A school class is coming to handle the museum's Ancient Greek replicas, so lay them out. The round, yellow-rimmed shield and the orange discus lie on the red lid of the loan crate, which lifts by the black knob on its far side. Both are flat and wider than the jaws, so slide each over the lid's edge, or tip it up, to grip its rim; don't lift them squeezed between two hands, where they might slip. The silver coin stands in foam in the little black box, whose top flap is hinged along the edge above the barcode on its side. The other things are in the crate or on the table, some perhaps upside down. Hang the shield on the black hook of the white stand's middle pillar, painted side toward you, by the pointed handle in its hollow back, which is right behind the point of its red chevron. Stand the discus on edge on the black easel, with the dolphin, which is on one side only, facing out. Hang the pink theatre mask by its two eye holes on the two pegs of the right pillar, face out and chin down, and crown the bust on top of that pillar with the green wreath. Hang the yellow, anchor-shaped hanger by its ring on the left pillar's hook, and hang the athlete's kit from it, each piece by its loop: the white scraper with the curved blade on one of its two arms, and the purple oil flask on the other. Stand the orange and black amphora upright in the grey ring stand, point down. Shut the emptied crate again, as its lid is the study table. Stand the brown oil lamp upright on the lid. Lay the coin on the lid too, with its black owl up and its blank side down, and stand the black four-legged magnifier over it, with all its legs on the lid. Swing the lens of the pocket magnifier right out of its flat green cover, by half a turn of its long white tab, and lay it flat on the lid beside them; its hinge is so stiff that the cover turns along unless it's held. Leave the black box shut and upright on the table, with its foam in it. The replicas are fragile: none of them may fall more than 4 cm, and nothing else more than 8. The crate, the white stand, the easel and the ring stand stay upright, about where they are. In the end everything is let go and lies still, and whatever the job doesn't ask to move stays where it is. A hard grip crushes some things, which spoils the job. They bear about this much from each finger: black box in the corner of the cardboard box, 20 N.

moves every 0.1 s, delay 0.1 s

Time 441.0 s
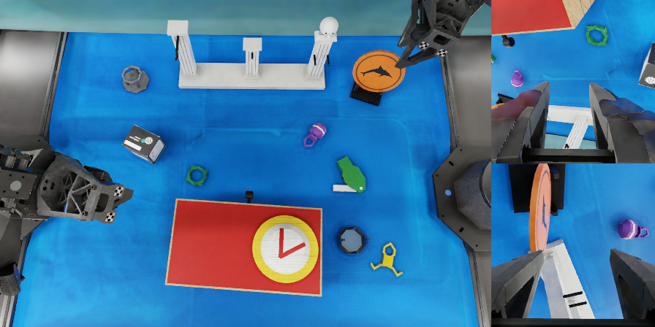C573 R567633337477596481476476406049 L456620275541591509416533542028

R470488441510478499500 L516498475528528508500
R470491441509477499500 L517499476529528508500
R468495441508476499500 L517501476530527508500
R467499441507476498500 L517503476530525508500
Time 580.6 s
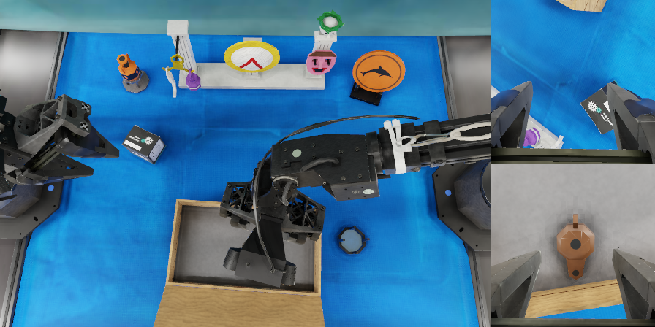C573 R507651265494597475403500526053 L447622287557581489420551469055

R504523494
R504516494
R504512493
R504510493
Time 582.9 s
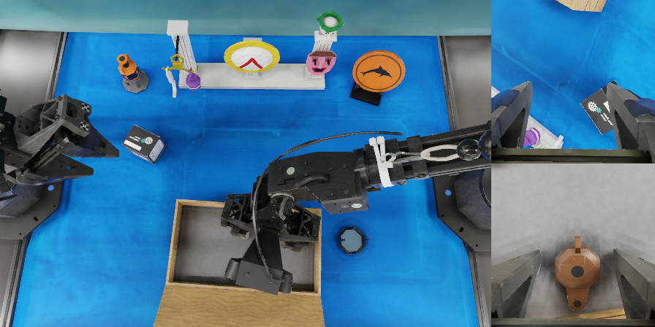C573 R507659262494597475403500525053 L447622287557581489420551469055

R500500503
R500500503499501500460
R500500503499500500460
R500499503500500500462
R500500502500500500471
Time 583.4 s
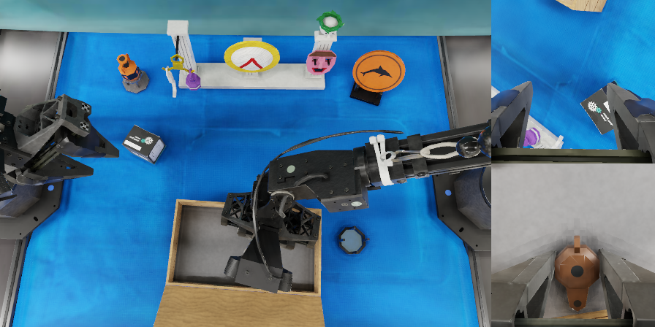C573 R507659263493597475403500526031 L447622287557581489420551469055

R500500501500500500471
R500500501500500500471
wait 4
R497481501 L513497483498503503485
R495462501500500502490 L525494466496507506485
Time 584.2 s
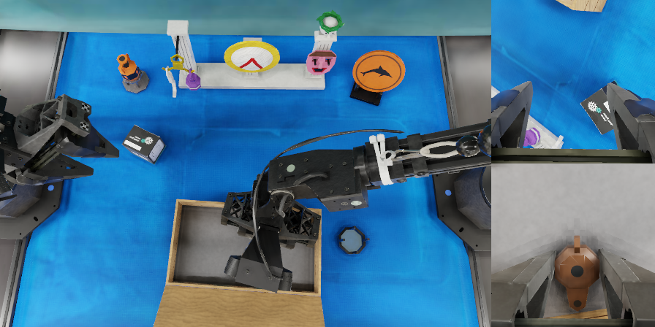C573 R507658263494597475403501525031 L448622286556582488420551468052

R498450502500501504490 L535493449494512508491
R502447504500502504490 L538493443493513509500
R524460511500504504490 L538494442492512510500
R542472517500506505490 L537492441492512510500
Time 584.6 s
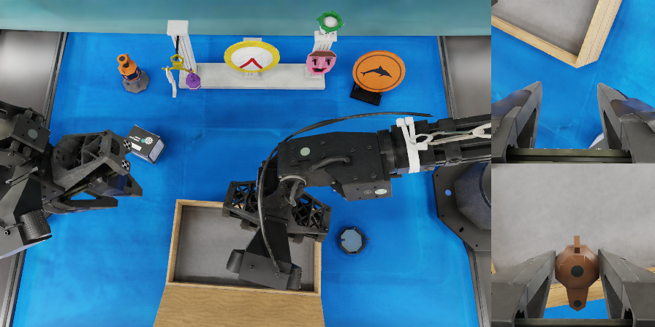C573 R509644265492597475404499527031 L460621271545586476412539475040

R552477521501507508490 L537492441491512510500
R553478522501508510490 L536491441491512510500
R552478522501509513490 L535491441491512510500
R550479522501509515490 L535489440491512510500
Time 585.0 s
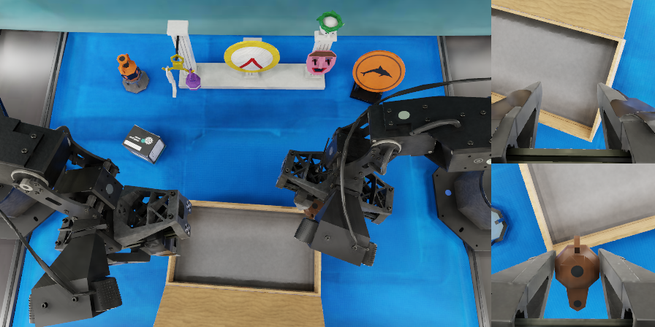C573 R528635273480595477407489535031 L473620251528588462404524484040

R550480522502511518490 L534488440491513510500
R549480522502512521490 L533487440491513510500
R545483520504512522490 L533487440491512509500
R540485520504512522490 L532486440491512509500
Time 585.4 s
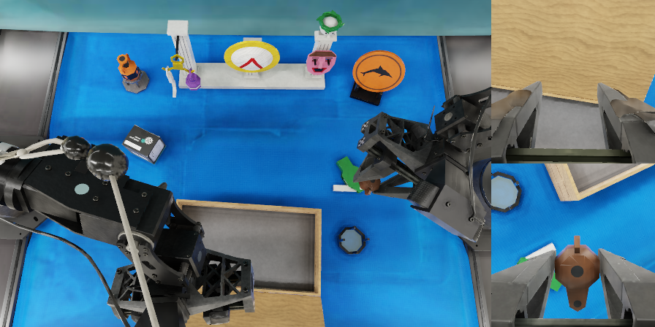C573 R546625281454587485418465546031 L487619232509587451400508496040

R522492511503507514490 L523495445492510507500
R505497504501504505490 L513505451494508504500
R496502499 L503500470496505501500
R495504498 L497492486497502499500
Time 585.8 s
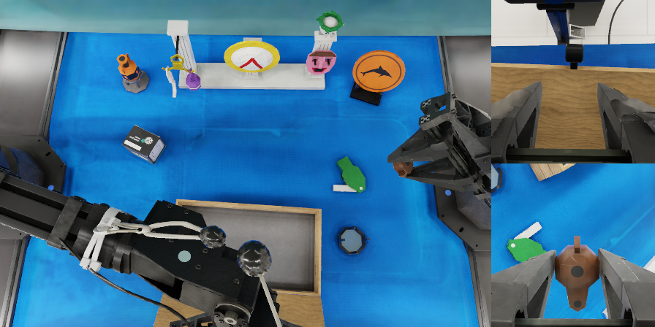C573 R555621285438578493431450551031 L497623215495583445400498505040

R496504498 L496485495
R496504498 L497484498
R496504498 L496485498
R496504498 L496485498
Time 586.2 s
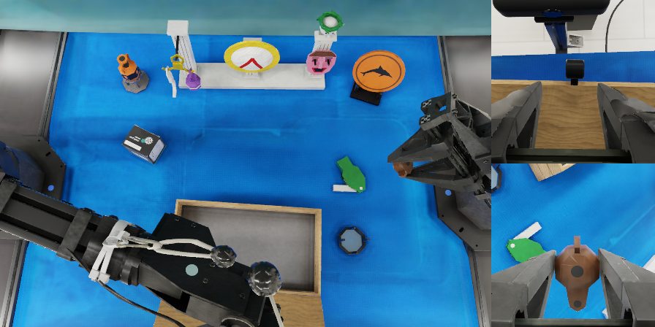C573 R555621285438578493431450551030 L497624213494583445400497506040

R496503498 L497485498
R497500498 L496485498
R498499499 L496485498
R498498500 L497487499
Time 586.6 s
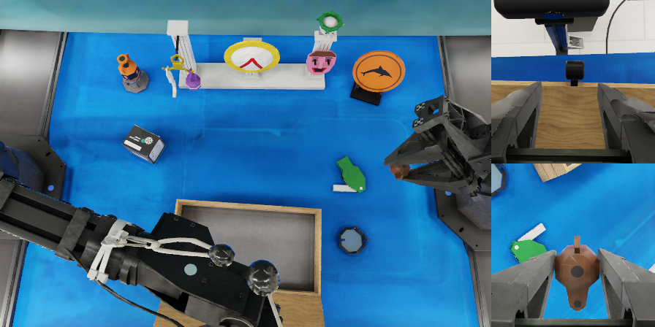C573 R554622285440580492429452552030 L497623213495583444400498506040

L498493500
L498497500
hold
hold
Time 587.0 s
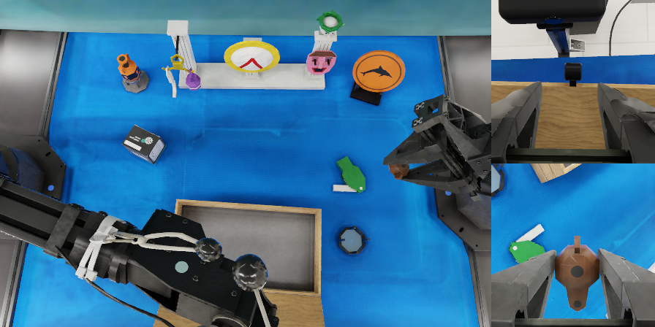C573 R554622285440579492430451552030 L496620213496582443400499506040

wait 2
L497511494501501501500
L495521489501501502500
L495525485
L496528484
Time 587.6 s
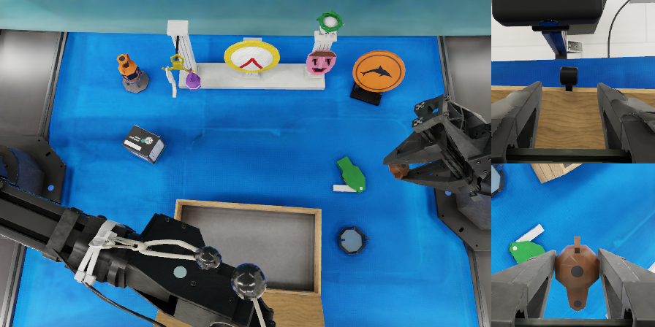C573 R554622285440579492430451552030 L495622211496582443400499506040

L501519490
L504509496500500500500
L504505499
L505504500
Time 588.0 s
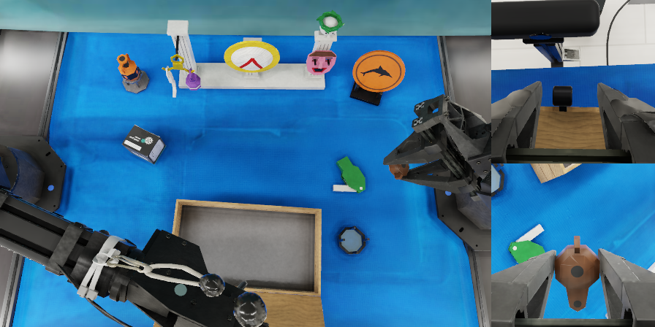C573 R554622285440579492430451552030 L494626208495582443400498506040

L505504500
L504504501
L504504501
L504504500
L504504500
L503503499
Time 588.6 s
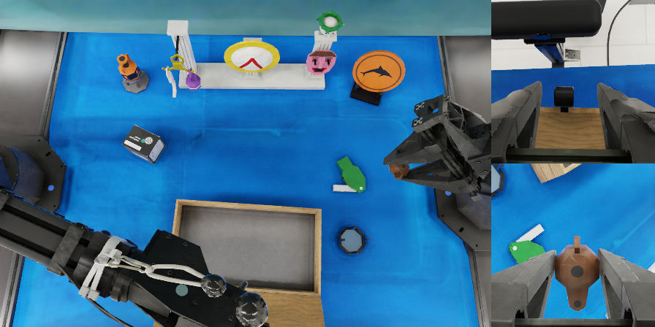C573 R554622285440579492430451552030 L495627208495582443400498506040

L502501500
hold
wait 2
L500500500500500500494
L500499500500500500494
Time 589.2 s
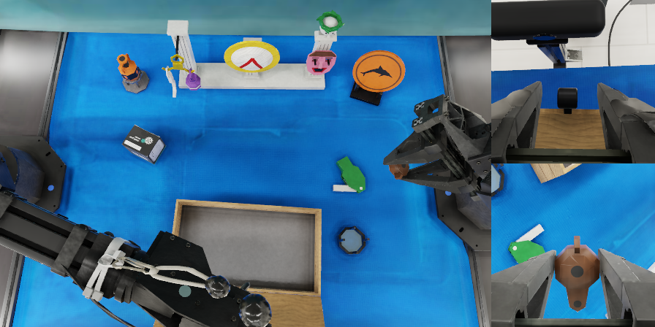C573 R554622285440579492430451552030 L495627208495582443400499507039

L500499500500500500488
L500500500500500500488
L500501501500500500488
L500501501500500500488
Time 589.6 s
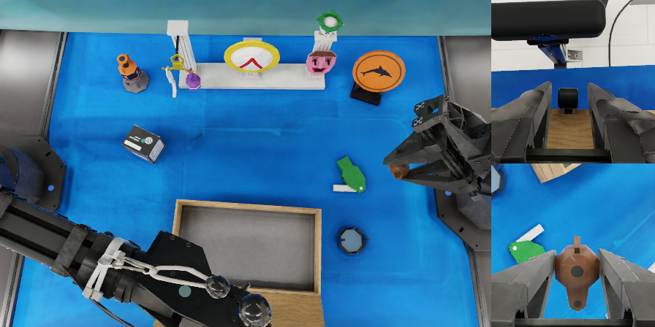C573 R554622285440579492430451552030 L495627208495582443400499507024

L500501501500500500488
L500501501500500500490
L500501501500500500493
L499501501500500501495
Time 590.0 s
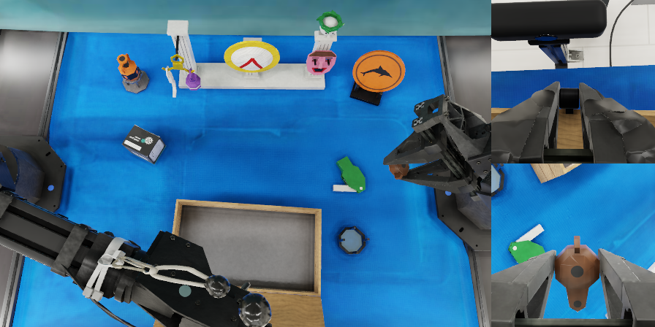C573 R554622285440579492430451552030 L495627208496582443400499507013

L499501500500500501495
L499500500500500500504
hold
hold
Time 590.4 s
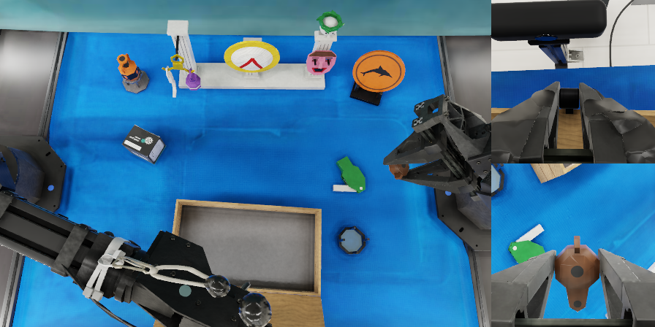C573 R554622285440579492430451552030 L495627208496582443400499507013

hold
hold
L502485514500500500490
L505469528500499499490
L506460544
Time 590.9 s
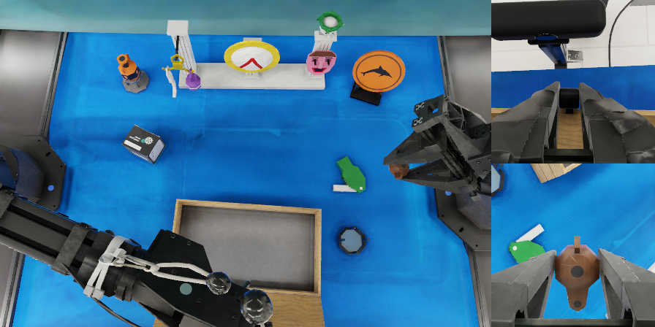C573 R554622285440579492430451552030 L495626209495582443400499507013

L507458555
L508465560501499497490
L508472562502499498490
L506485563504499499490
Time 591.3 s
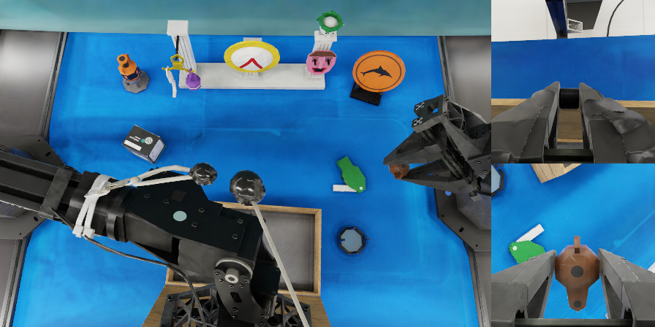C573 R554622285440579492430451552030 L496615225495582442400499507013

L504496564505499500490
L504505564505499500490
L503510563505499500490
L503522560506499501490
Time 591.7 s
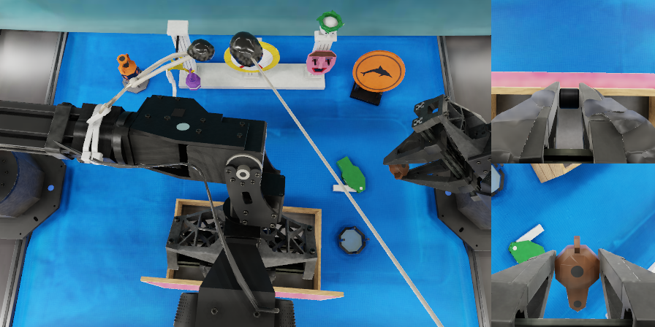C573 R554622285440579492430451552030 L498613246495584445400499507013

L503530556507499502490
L502537550507499502490
L502542546507499502490
L501548541508499502490
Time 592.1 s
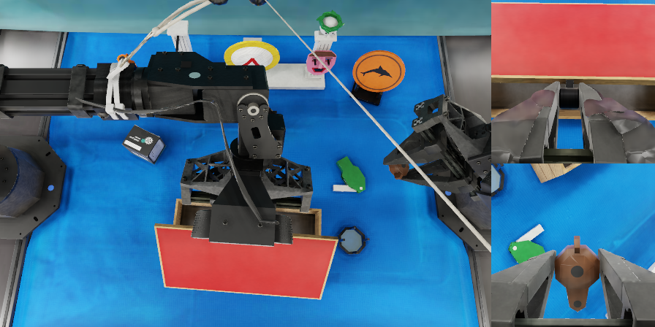C573 R554622285440579492430451552030 L499622265496587451400499507013

L500552536508499501490
L499554528508499501490
L499555522508499502490
L497546512507500502490
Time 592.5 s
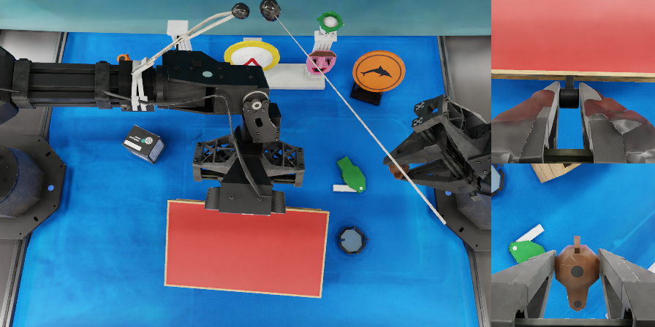C573 R554622285440579492430451552030 L500639276497591459400500506013

L497538506506501502490
L497531502505501502490
L496530502505501502490
L499518502503501501490
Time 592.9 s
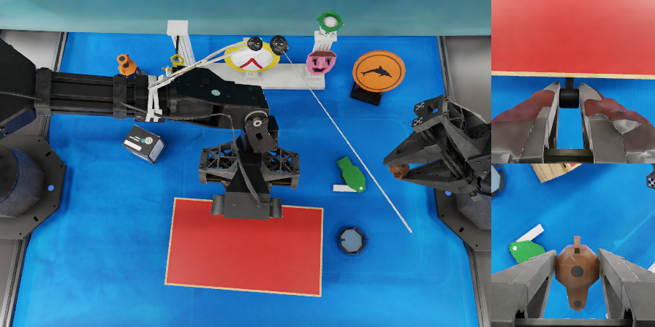C573 R554622285440579492430451552030 L500650279497594465400499506013

L501507503502500500490
L501503502
L500503502
L500503502
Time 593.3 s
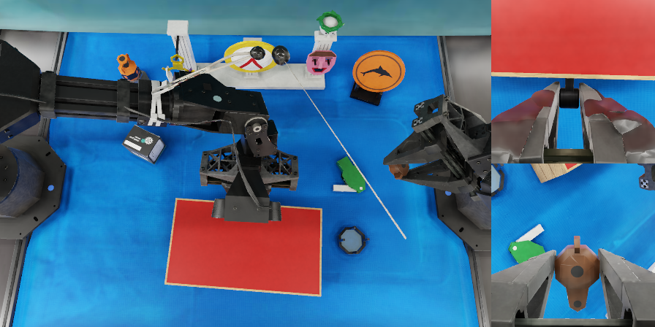C573 R554622285440579492430451552030 L500652279497594466400499506013

L500502501
L500502501
L500503501
L500502501
L500502501
L500502501
L500502501
L500502501
L500502501
L500502501
L500502501
L500502501
L500502501501501500532
L500502501501501500532
L500502500501500500524
L500501499500500500506
hold
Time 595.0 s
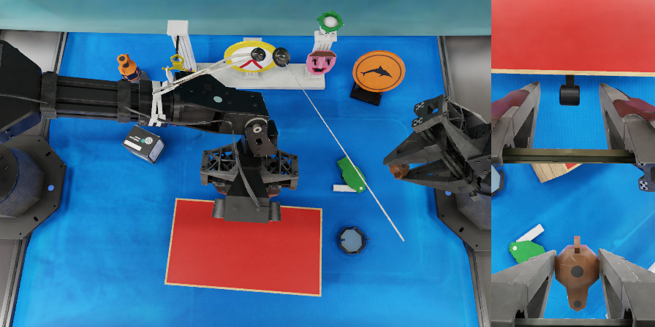C573 R554622285440579492430451552030 L501653280498594467400500506043

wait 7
R483501494498503498490 L502485505
R465501489497505496490 L504470511500500498500
R450504482496506494490 L500463514501498498500
R445507481496508492490 L494461516501497498500
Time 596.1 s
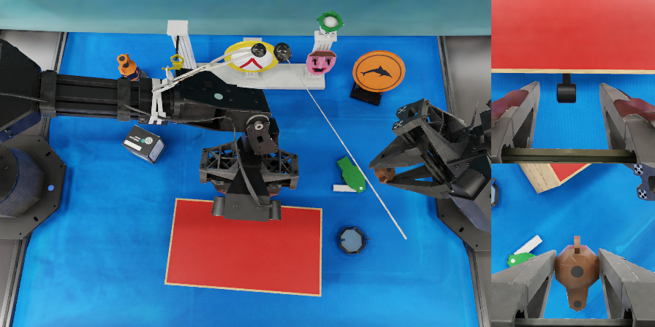C573 R546623282443582492430457557030 L500650280495594466400498507044

R443507481496510492490 L474465512503493496500
R442506481496510492490 L455469510504489495500
R442506481496509492490 L443471507505487492500
R443505482496509492490 L440474507505486490500
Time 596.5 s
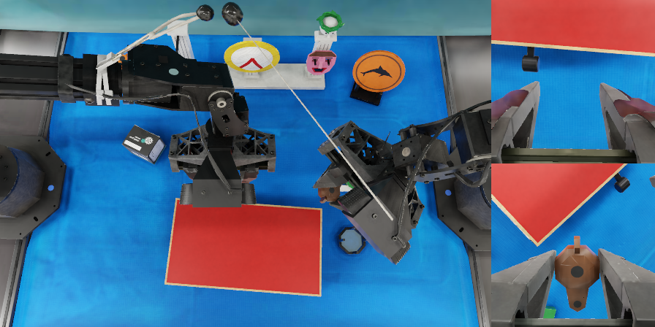C573 R526627276452588493434470569030 L489640283501595469400501498044

R444504482495509493490 L440475507505486486500
R444503481495510493490 L440477507505486484500
R444502480495510493490 L440478507505485480500
R444500480495510493490 L441479508505485477500
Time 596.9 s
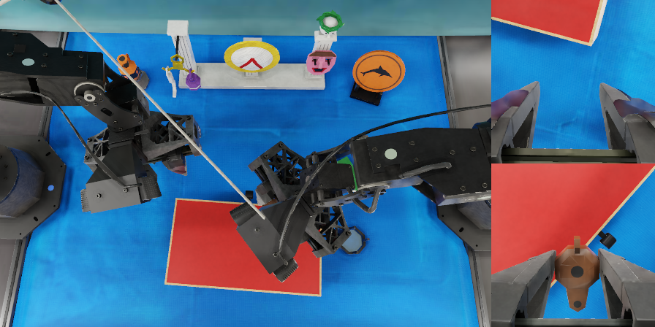C573 R505631270463592493441482579030 L467630284523594476403519482044

R445499480495509493490 L447482508505486474500
R445497481494509493490 L451485507505487474500
R448498481495509494490 L473491506503491483500
R451498483495509495490 L492497504501496493500
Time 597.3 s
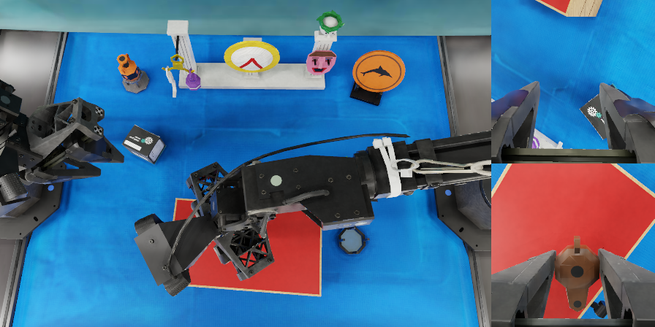C573 R485636263473596491451495587030 L448622286554583487418549471044

R471507488497505497490 L501501503
R489516493498502498490 L503502503
R497502498499501501490 L503503503
R496485500500500504490 L503503503
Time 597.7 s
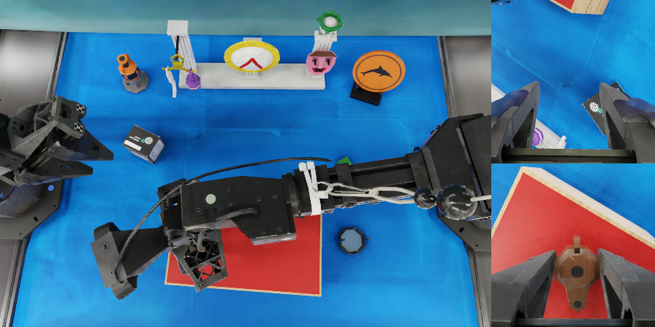C573 R476645260481598489457502590030 L447621286559580488421553470044

R497478501500500505490 L503503502
R497479501500500505490 L503503502
R498479501500500505490 L503503502
R498479501500500504490 L502501502
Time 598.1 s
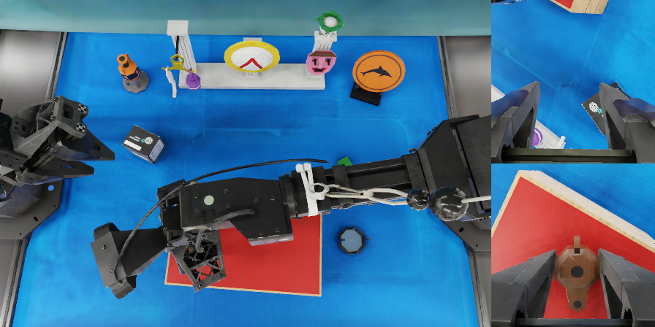C573 R475645260480597489458501591030 L447622286558581488421553470044

R499480501500500504490 L501500502
R499480501500500504490
R499481501500500504490
R499484500500500503490
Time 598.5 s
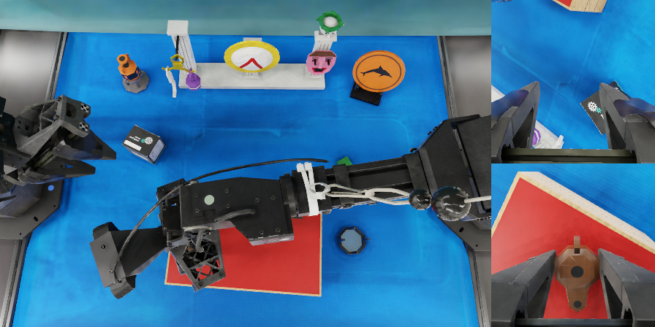C573 R475644260479597489458501591030 L447622287557581489420552469044

R499489500
R500494500
R500496500
R500497500
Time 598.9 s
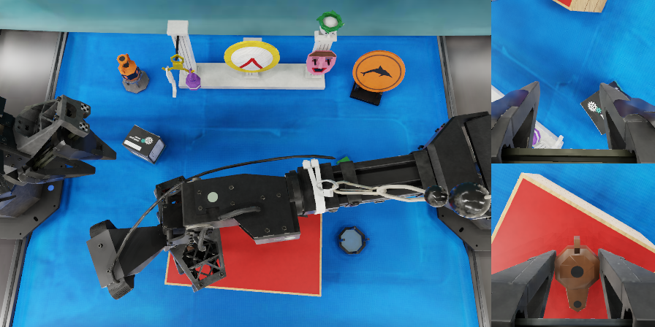C573 R475641260477597489458500591030 L447622287557581489420552469044

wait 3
R501509499501500499490
R503518497502500497490
R505522498502501496490
R506527497502500494490
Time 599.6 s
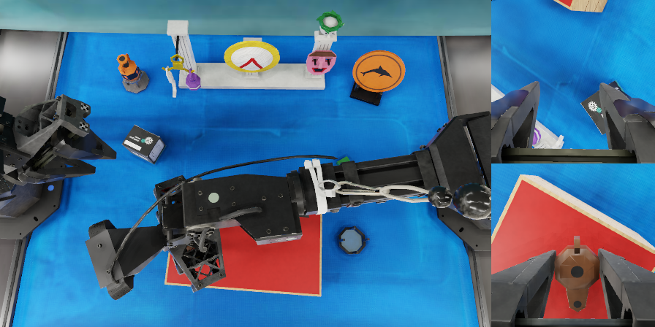C573 R475641260477597490458499591030 L447622287557581489421552469044

R505528498502500495490
R504527499502500496490
R502519501501500497490
R500513502500501498490
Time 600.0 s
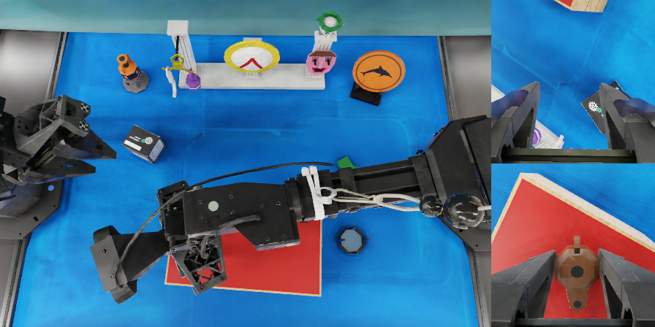C573 R475644259478597492458498591030 L447622287558581489421552469044

R501512501
R501513502
R501513502
R501513502
R502513501
R502513501
R502511501
R502509501
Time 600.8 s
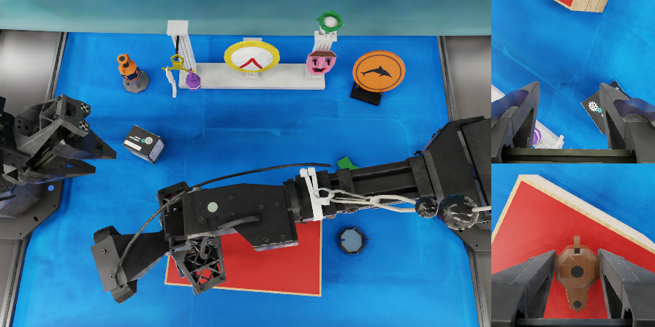C573 R475645259478597491459499591030 L447622287558581489421552469044

R501505501
R501504501
hold
hold
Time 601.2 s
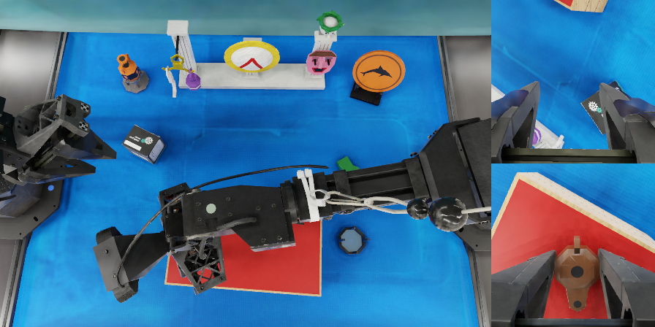C573 R475647259479597492459499591030 L447622287558581489421552469044

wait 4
R500499500500499500521
R500499500500500500521
R500500500501500500517
hold
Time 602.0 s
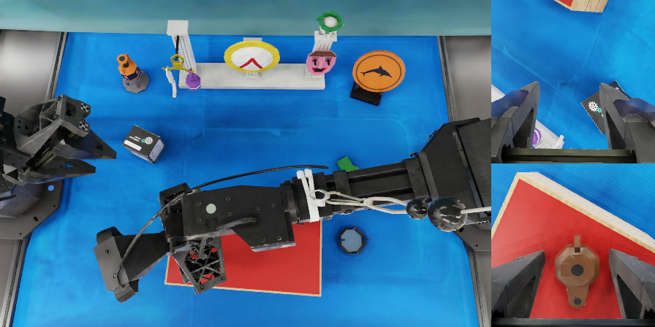C573 R475647259479597492459499591049 L447622287558581489421552469044

hold
hold
hold
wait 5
R500483502499500501500 L503507509500506504481
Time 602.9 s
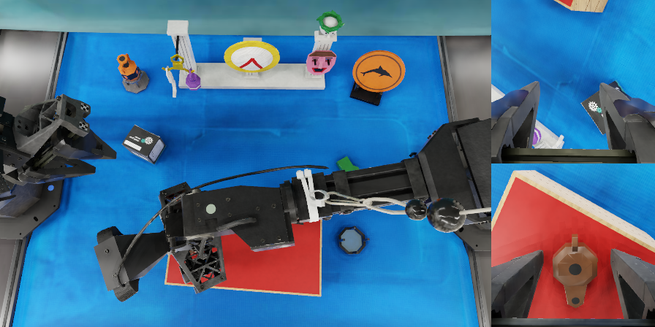C573 R475647260479598492459498591050 L447622287558581489421552469044

R501467504499500502500 L506514517500512508481
R510464505500500501500 L507525529498516513489
R517464508500500500500 L506531532497521515500
R534469514500502500500 L505538536496525518500
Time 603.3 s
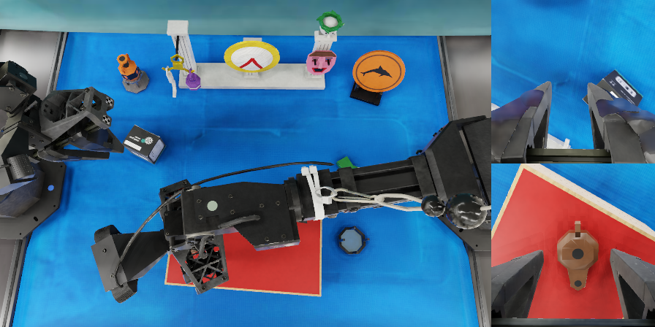C573 R477642260481598492459499591050 L449628294546587481411543485025

R549477519500503499500 L506541538496528519500
R558479523500504500500 L505543539497529520500
R561481524500504501500 L505543540497530521500
R563484523500504503500 L504538536498529519500
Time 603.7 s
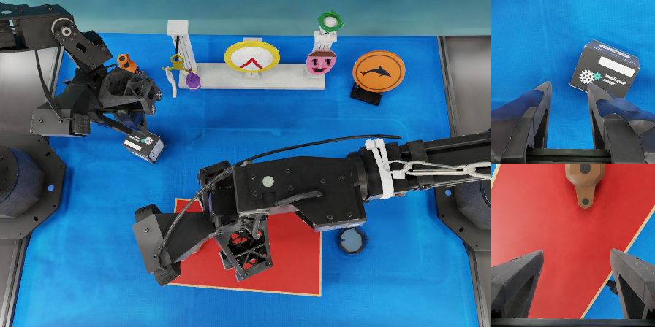C573 R494635265483598493461500592050 L452643308515593467404521516025

R564486523500505504500 L503534533498527517500
R563488523500505506500 L499519519499517511500
R563489523499505507500 L495506506499508505500
R563491523499506509500 L494498499500503501500
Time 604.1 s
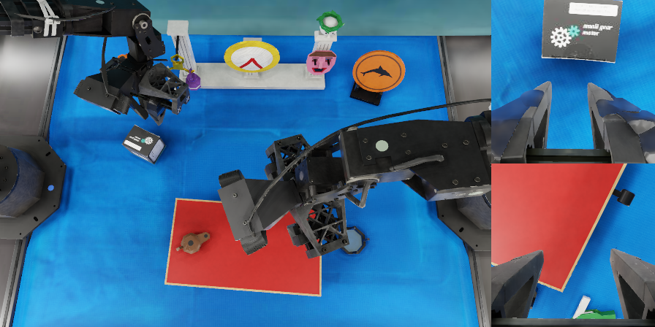C573 R516629273476597494467498594050 L453655318489593465409504540025

R563492522500507511500 L496496498
R562493522500507514500 L496496498
R562495521500508516500 L496496498
R556497521500509518500 L496496498
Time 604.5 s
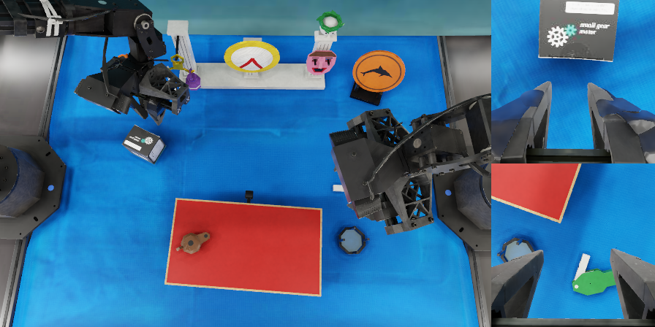C573 R538624280460591496475493597050 L453655318488593465409504541025

R552498519500509519500 L496496497
R530501512501505511500 L496496497
R510503505501502504500 L497497497
R500507501 L497499498
